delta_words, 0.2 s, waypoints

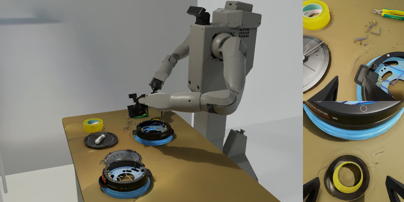R 22 815 1950, -3 85 -53, -100 -2 2, 89. L -115 707 1694, -36 64 68, 88 0 47, 33. Camera 882, 0 34 94, 100 0 0

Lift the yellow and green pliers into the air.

R right 2 up 8 away 34 tipnear 5 cw 13 close 40 L right 0 close 1
